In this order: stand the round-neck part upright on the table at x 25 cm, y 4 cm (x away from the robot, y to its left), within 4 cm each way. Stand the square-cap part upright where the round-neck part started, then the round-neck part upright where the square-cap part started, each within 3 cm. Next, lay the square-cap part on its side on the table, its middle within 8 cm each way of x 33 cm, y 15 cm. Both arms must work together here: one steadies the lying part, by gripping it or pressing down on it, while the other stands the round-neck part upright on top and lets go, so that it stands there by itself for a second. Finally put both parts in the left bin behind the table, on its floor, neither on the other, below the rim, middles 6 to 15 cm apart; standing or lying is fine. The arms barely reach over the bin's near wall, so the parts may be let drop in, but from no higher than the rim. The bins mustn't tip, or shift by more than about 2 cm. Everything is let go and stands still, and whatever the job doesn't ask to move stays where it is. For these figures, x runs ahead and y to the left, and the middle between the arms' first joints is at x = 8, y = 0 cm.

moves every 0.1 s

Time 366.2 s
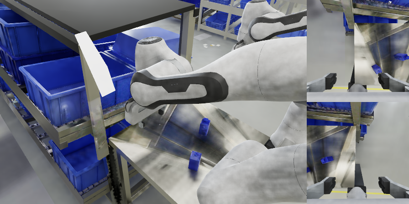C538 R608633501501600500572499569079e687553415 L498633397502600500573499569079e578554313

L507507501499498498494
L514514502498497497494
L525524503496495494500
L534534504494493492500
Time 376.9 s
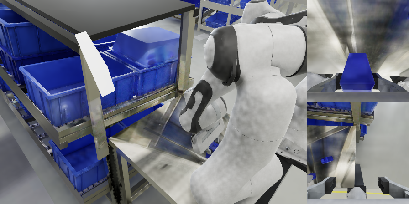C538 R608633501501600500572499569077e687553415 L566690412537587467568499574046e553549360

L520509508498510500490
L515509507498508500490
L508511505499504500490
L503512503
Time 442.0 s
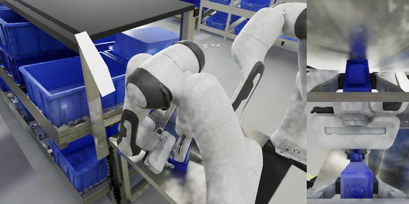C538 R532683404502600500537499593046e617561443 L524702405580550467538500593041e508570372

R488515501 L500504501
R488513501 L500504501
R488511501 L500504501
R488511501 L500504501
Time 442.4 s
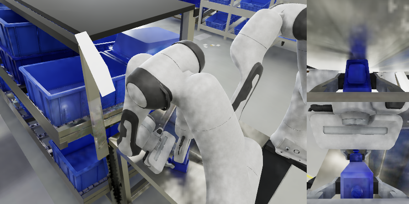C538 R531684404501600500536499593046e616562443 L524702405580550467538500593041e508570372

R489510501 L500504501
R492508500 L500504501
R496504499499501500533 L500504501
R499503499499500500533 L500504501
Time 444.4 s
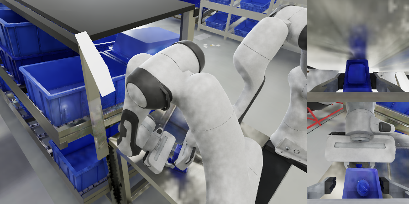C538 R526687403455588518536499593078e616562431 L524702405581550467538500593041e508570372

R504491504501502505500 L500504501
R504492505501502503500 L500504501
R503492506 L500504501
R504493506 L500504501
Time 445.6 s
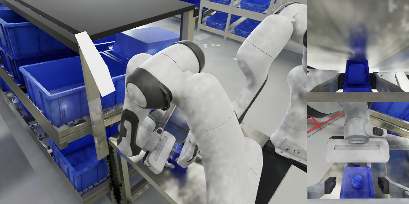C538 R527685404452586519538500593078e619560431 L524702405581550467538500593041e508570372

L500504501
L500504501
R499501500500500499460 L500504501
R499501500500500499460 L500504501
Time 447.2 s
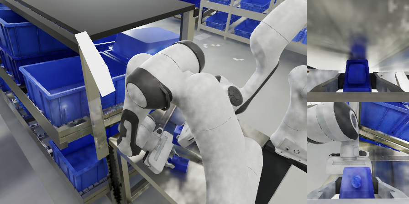C538 R526667415447582522537499593046e632553435 L524702405581550467538500593041e508570372

R497483533500497502490 L500504501
R493485533500496503490 L500504501
R488484538500496504490 L500504501
R489486531499496504490 L500504501
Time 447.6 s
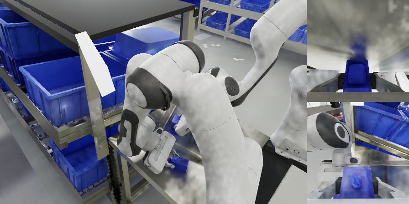C538 R525662425445580524538498593046e635551438 L524702405581550467538500593041e508570372

R486484533499496504490 L500504501
R484483534500496504490 L500504501
R481481538500495505490 L500504501
R484484530500495504490 L500504501
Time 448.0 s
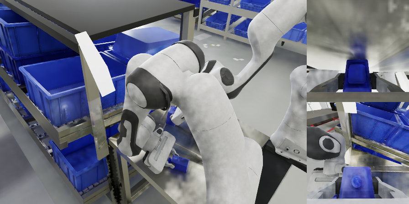C538 R520658437442578524537499593046e635551441 L524702405581550467538500593041e508570372

R483484532500495504490 L500504501
R482484533500495504490 L500504501
R480483537501495505490 L500504501
R483487530500496504490 L500504501
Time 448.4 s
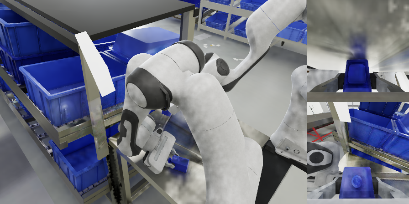C538 R517653446440576524536499593046e635551443 L524702405581550467538500593041e508570372

R482489532500496504490 L500504501
R480490533500495503490 L500504501
R477489538501495504490 L500504501
R480492531500495503490 L500504501
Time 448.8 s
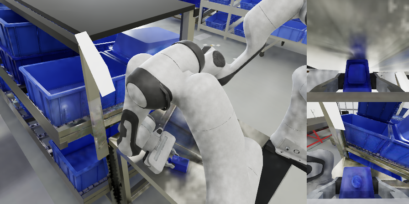C538 R513648458437574525535499594046e634552446 L524702405581550467538500593041e508570372

R479491532500496503490 L500504501
R478491533500495503490 L500504501
R475489538500496504490 L500504501
R479492531499496504490 L500504501
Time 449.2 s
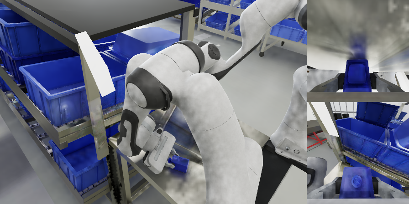C538 R508644468435571525534498594046e632553448 L524702405581550467538500593041e508570372

R478491533499496504490 L500504501
R477491534499496504490 L500504501
R475489538500496504490 L500504501
R479492531500496504490 L500504501
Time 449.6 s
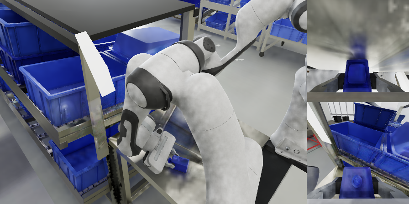C538 R504640479432569525534499594046e630554451 L524702405581550467538500593041e508570372

R479492530500496504490 L500504501
R479492527500496504490 L500504501
R479492526499496504490 L500504501
R480492524499496504490 L500504501
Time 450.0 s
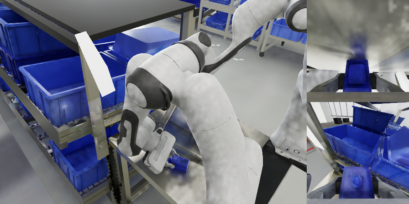C538 R500637487431568525533498594046e628556455 L524702405581550467538500593041e508570372

R483494521499496504490 L500504501
R486496515499496504490 L500504501
R487497512499496504490 L500504501
R487498509499497503490 L500504501
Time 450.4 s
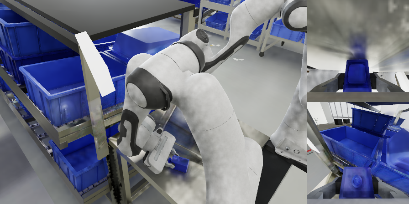C538 R498635492430567525532499595046e628557459 L524702405581550467538500593041e508570372

R488497509499497503490 L500504501
R488497510499497503490 L500504501
R489497511500497503490 L500504501
R489497511500498503490 L500504501
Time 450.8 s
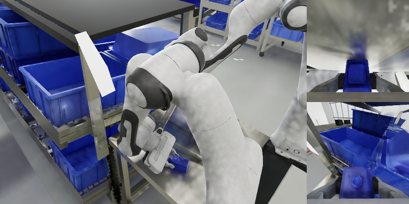C538 R497634494429566524531499595046e627557461 L524702405581550467538500593041e508570372

R489498509500498503490 L500504501
R490499506499498503490 L500504501
R491500504499498503490 L500504501
R492501503499498503490 L500504501
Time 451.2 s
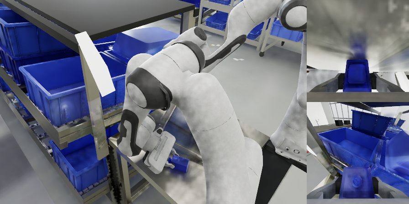C538 R496634496429566524531499595046e627558461 L524702405581550467538500593041e508570372

R493500502499498502490 L500504501
R493500502499498502490 L500504501
R493500502499498502490 L500504501
R494501503 L500504501
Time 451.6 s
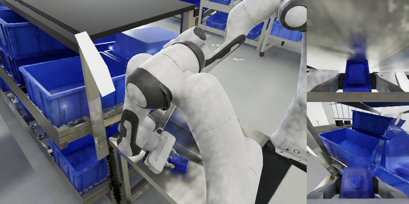C538 R495634496428566524530499595046e627558462 L524702405581550467538500593041e508570372

R495501502 L500504501
R497501501 L500504501
L500504501
L500504501
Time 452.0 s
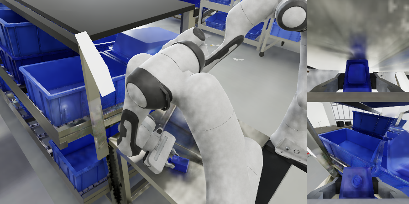C538 R494634496427565522529500596046e626559464 L524702405581550467538500593041e508570372

R501498499 L500504501
R501499499 L500504501
L500504501
L500504501
L500504501
L500504501
L500504501
L500504501
L500504501
L500504501
L500504501
L500504501
L500504501
L500504501
R493498506500501502490 L500504501
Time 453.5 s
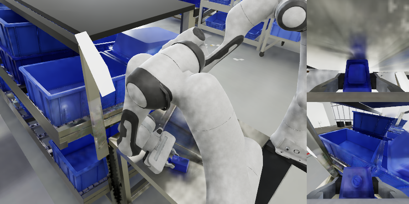C538 R494634496427565522529500596046e626559464 L524702405581550467538500593041e508570372

R484497512499502504490 L500504501
R472495520498503507490 L500504501
R460495525496504509490 L500504501
R452498527495505510490 L500504501
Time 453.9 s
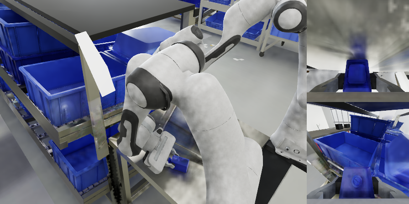C538 R491631501426562524532501595046e624561464 L524702405581550467538500593041e508570372

R447501528495505511490 L500504501
R445503529495504512490 L500504501
R444503529495504512490 L500504501
R455503521496503510490 L500504501
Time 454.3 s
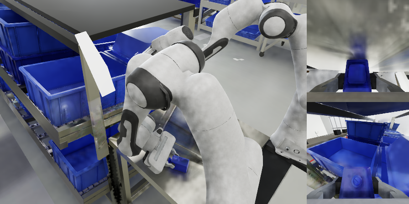C538 R478631510421556526537508593046e614569469 L524702405581550467538500593041e508570372

R455505521496502509490 L500504501
R453507521496502507490 L500504501
R448507524496502507490 L500504501
R458507522497502505490 L500504501
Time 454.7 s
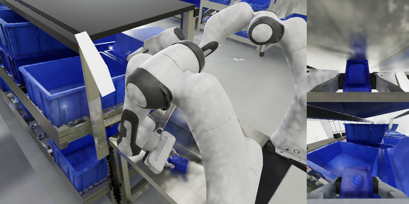C538 R469631514419553526538512592046e609577473 L524702405581550467538500593041e508570372

R458513523498502503490 L500504501
R457518524 L500504501
R452522525498501500490 L500504501
R461518520 L500504501
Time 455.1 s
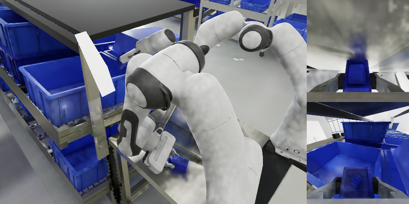C538 R458635519419553526539513591046e602590478 L524702405581550467538500593041e508570372

R467524518496500495490 L500504501
R472530517494501489490 L500504501
R479534512491501483490 L500504501
R485534508490501482490 L500504501
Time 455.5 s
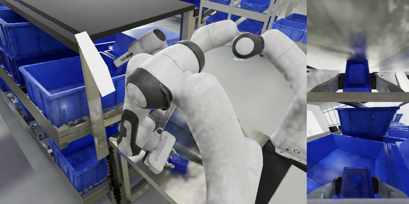C538 R452644521428565524541512591046e598601481 L524702405581550467538500593041e508570372

R490526506492501487490 L500504501
R494524505493501489490 L500504501
R495522504494501491490 L500504501
R496521502495500491490 L500504501
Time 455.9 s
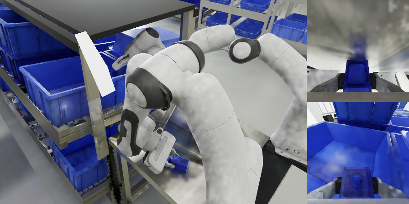C538 R452651521437575520543512590046e595607480 L524702405581550467538500593041e508570372

R496516502496500494490 L500504501
R497514502496500496490 L500504501
R498513502497501497490 L500504501
R499513502497501497490 L500504501
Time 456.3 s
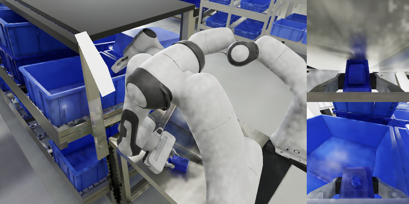C538 R452654521441579518543512590046e594610479 L524702405581550467538500593041e508570372

R499513502497501497490 L500504501
R499513502497501497490 L500504501
R499512502497501497490 L500504501
R499509502497501498490 L500504501
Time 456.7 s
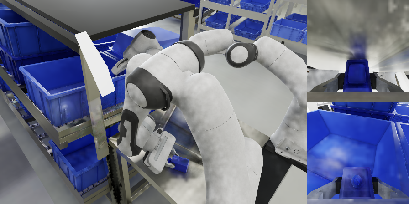C538 R452657520443581517543512589046e593611478 L524702405581550467538500593041e508570372

R499506503 L500504501
R498504503 L500504501
R498503504 L500504501
R498503504 L500504501
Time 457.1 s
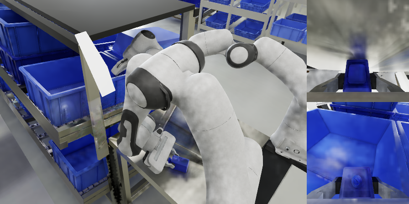C538 R452657520444581517544512589046e593611478 L524702405581550467538500593041e508570372

R498504503 L500504501
R498503503499500500521 L500504501
R498503502499500500521 L500504501
R499501501500500500520 L500504501
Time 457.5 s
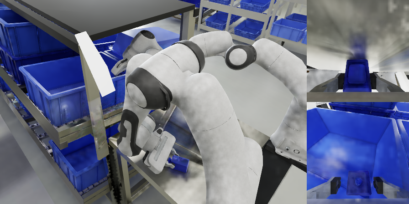C538 R452658521444582516544513589063e593613478 L524702405581550467538500593041e508570372

R499500500500500500506 L500504501
L500504501
L500504501
L500504501
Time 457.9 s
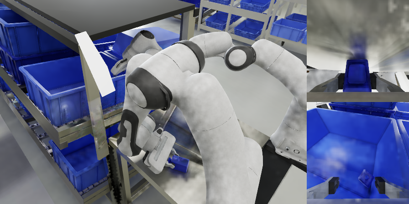C538 R451658521444581516544513589066e592614478 L524702405581550467538500593041e508570372

L500504501
L500504501
L500504501
L500504501
L500504501
L500504501
L500504501
L500504501
R499489503501500504500 L500504501
R497478506503500507500 L500504501
R496467508506500514500 L500504501
R496460509508500519500 L500504501
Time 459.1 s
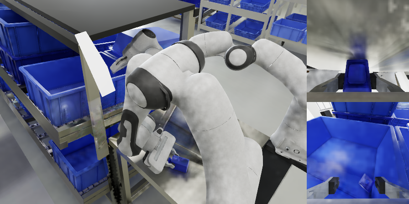C538 R450654522440578517543514589066e593614478 L524702405581550467538500593041e508570372

R501460507510500522500 L500504501
R507462506511501523500 L500504501
R522463497509501520500 L499493502
R535462489507501516500 L498481503
